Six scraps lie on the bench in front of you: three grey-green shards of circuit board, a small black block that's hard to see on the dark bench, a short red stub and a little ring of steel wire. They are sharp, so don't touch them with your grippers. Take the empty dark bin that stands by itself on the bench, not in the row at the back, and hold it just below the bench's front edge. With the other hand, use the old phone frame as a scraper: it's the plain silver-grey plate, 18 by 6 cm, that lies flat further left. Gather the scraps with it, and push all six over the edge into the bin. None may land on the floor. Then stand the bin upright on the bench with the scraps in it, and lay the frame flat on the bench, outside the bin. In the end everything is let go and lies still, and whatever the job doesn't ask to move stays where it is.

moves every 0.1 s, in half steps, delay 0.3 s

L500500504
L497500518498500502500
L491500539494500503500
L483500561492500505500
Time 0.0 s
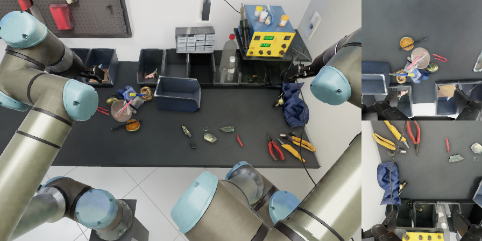C555 R603626383503587548400501504088 L419629387499589546400497504087

L473506580489500507500
L462516599487502509500
L448530616483502509500
L433544631481502507500
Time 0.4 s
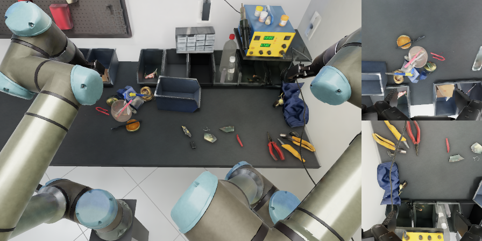C555 R603626383503587548400501504088 L416629396496591542400494505087

L416562640479502506500
L396584642480502504500
L378606639478502502500
L361626631478502500500
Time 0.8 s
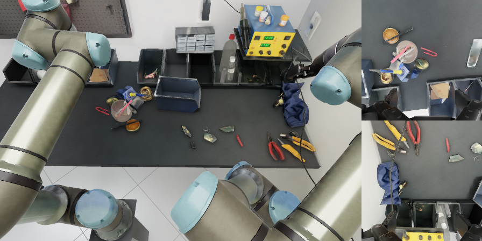C555 R603626383503587548400501504088 L406635416493594533401490507087

L348644618478502498500
L337660601480502496500
L333672581480502494500
L335678559482502495500
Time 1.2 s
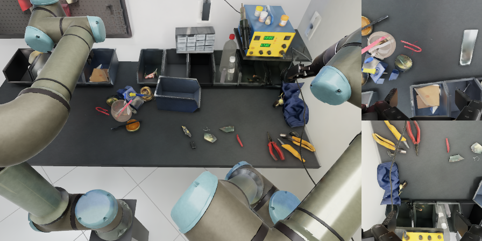C555 R603626383503587548400501504088 L384655441492598519401490510087

L342676537484502495500
L356666520489502493500
L375650508489502493500
L398626498493502493500
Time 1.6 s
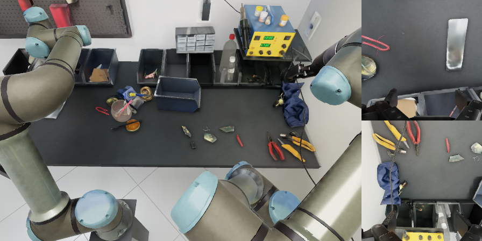C555 R603626383503587548400501504088 L350690455495600506401494512087

L424596494494500496500
L454560494
L480526498
L494506500
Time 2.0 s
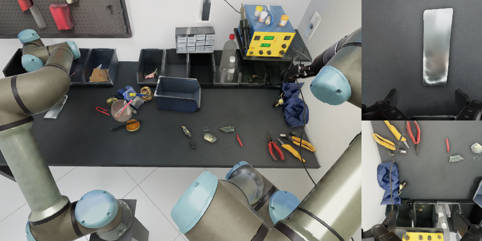C555 R603626383503587548400501504088 L330715456499600501401499513087

hold
hold
hold
hold
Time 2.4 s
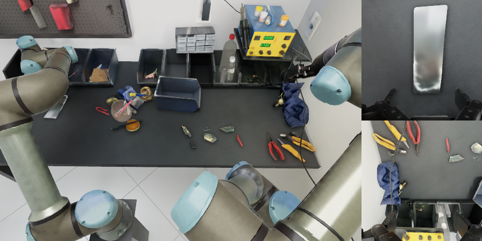C555 R603626383503587549400502503088 L328718455500600500401500513087

R496502504500496498500
R487506511497486494500
R470514524493468487500
R453520536490452481500
R434526547490436475500
R417532553490424471500
R397538558489414465500
R379542558489408463500
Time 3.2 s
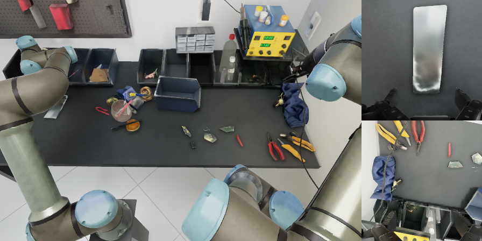C555 R597629388500589545402510481088 L328718455500600500401500513087

R359548557491402459500
R345552550493400461500
R332554538495400459500
R327552526497402462500
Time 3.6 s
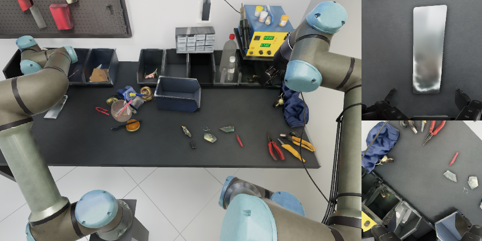C555 R574637399497593537437527427088 L328718455500600500401500513087

R328552512499406464500
R337548501501414466500
R352544490500426470500
R375536486502438474500
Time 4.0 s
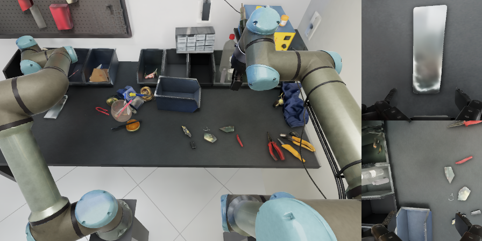C555 R543648405498594533500533406088 L328718455500600500401500513087

R405526484501454482500
R441516489503472490500
R474506496500488496500
R494502502
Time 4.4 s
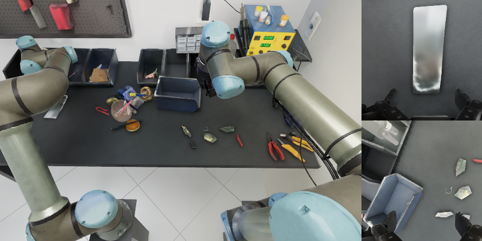C555 R521654402500594533540530414088 L328718455500600500401500513087

hold
hold
hold
R493500509500496498500
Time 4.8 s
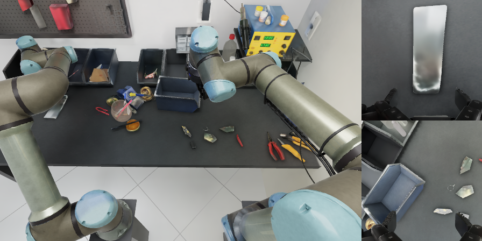C555 R515656401500594534549529418088 L328718455500600500401500513087

R477504536500486494500
R450514574499470488500
R423528608497454482500
R399548630496442478500
R382570643496436476500
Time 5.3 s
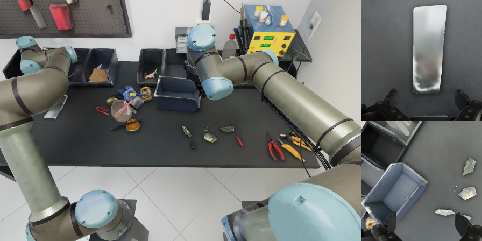C555 R513656406501594534554528421088 L328718455500600500401500513087

R374596642496432476500
R373614632496432476500
R378624614496436476500
R392618592496446480500
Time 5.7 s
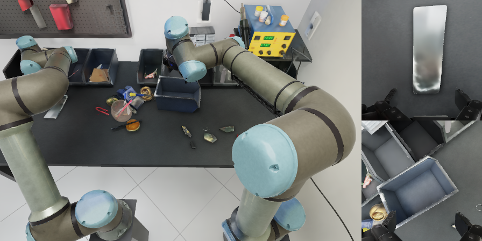C555 R492668433502595532585515450088 L328718455500600500401500513087

R414602565497458484500
R449568538497474490500
R477532514498488496500
R494508502
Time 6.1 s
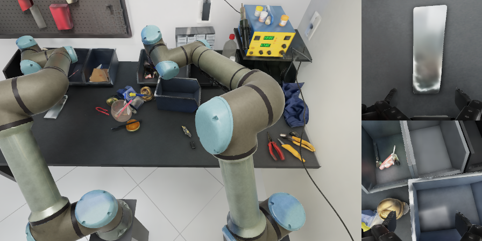C555 R471689451503595531599502483088 L328718455500600500401500513087

hold
hold
hold
R500508498500500500467 L500512502498502498490
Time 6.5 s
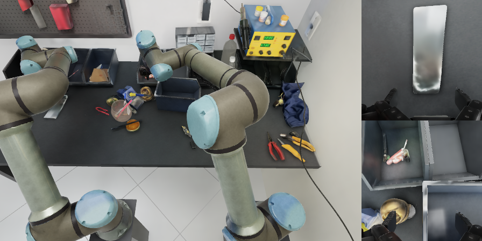C555 R469693453504595530599500488088 L328718455500600500401500513087

R500514498500500500467 L498524502498502498490
R500520500500500500469 L498532502500504500491
R500522500500500500486 L496530502
R500522498 L498530502
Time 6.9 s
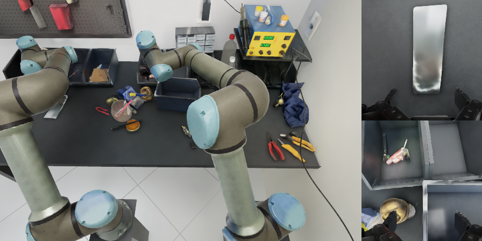C555 R469694453503595530599500488069 L328720456501600499401501514077

R500520498 L498526502
R500518498 L498520502500502500500
R500518500500500500485 L500516500
R500520500500500500485 L500514500
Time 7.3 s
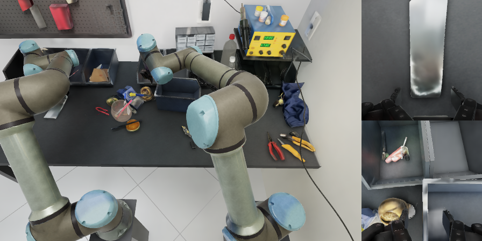C555 R469697452503595531599500488054 L327725456500600500401500515077

R500520500500500500486 L500510498
R500520500 L500510498
R500518500 L500508498
R500516500 L500508500
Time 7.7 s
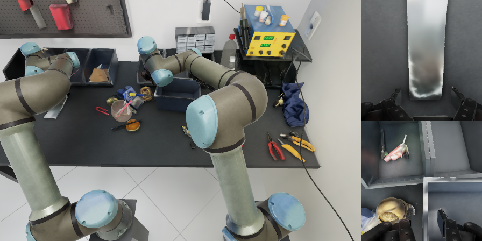C555 R469700452503595531599501488040 L327727456500600500401500516077

R500514498 L500508500
R500514498 L500508498
R500514498 L500506498
R500512500 L500506498
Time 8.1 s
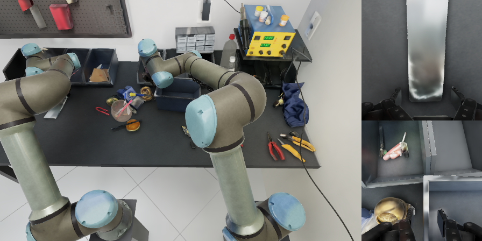C555 R469702452503595531599501488040 L327728456500600500401500516077

R500512500 L500504500
R500512500 L500506500
R500510500 L500504500
R500510500 L500504500
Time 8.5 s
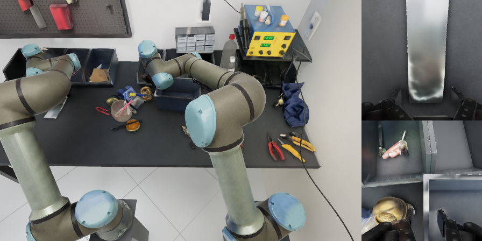C555 R469703452503595531599501488040 L327729456500600500401500516077

R500510500 L500504498
R500510500 L500504500
R502510498 L502504498
R502510498 L500504500
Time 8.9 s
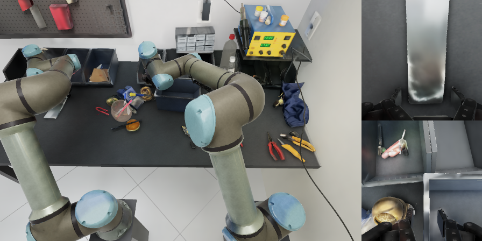C555 R468705452503595531599501488040 L327729456500600500401500516077

R500510498 L500504500
R500508500
R500510500 L500502500
R500508500
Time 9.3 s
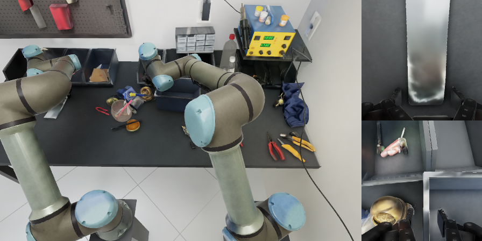C555 R469706452503595531599501488040 L327730456500600500401500516077

R500506500
R500504500
R500504500
hold
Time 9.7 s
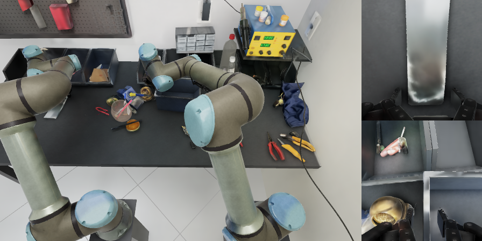C555 R469706452503595531599501488040 L327730456500600500401500516077

hold
hold
hold
L500502500
